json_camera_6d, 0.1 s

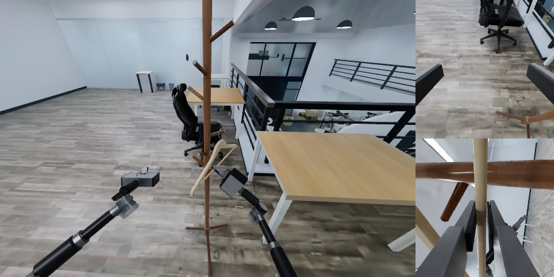R 35 157 747, -77 -58 27, -28 68 68, 8. L -329 196 822, 1 -5 100, 100 2 -1, 81. Base. Head 0 32. Camera 1519, 0 -84 -54
{"right": {"position": [0.035, 0.157, 0.747], "rotation": [0.578, -0.447, 0.683, -0.280, 0.677, 0.680], "gripper": 0.008}, "left": {"position": [-0.329, 0.196, 0.822], "rotation": [0.017, -0.998, -0.052, 1.000, 0.018, -0.011], "gripper": 0.081}, "base": [0.000, 0.000, 0.000], "head": [0.000, 0.559]}

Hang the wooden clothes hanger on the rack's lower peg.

{"right": {"position": [0.021, 0.159, 0.759], "rotation": [0.582, -0.441, 0.683, -0.290, 0.672, 0.681], "gripper": 0.000}, "left": {"position": [-0.329, 0.196, 0.822], "rotation": [0.018, -0.998, -0.052, 1.000, 0.018, -0.010], "gripper": 0.082}, "base": [0.000, 0.000, 0.000], "head": [0.000, 0.560]}
